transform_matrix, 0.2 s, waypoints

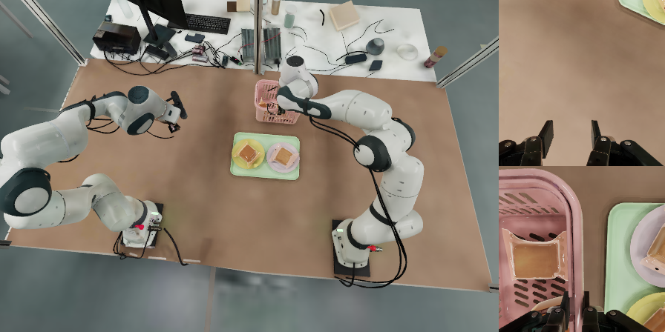R 584 -126 171, -2 4 -100, -100 -3 2, 18. L 423 381 243, 25 -5 -97, -84 -51 -19, 46. Camera -146 -16 1266, 35 2 -94, 8 -100 1
right matrix: 0.033 -0.999 -0.017 0.584 -0.999 -0.034 0.042 -0.126 -0.042 0.016 -0.999 0.171; gripper: 0.018
left matrix: 0.484 -0.838 0.252 0.423 -0.858 -0.511 -0.052 0.381 0.173 -0.191 -0.966 0.243; gripper: 0.046

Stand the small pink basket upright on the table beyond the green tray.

right matrix: 0.006 -1.000 0.003 0.611 -1.000 -0.006 0.000 -0.097 0.000 -0.003 -1.000 0.164; gripper: 0.000
left matrix: 0.484 -0.838 0.251 0.423 -0.858 -0.511 -0.053 0.381 0.173 -0.189 -0.967 0.243
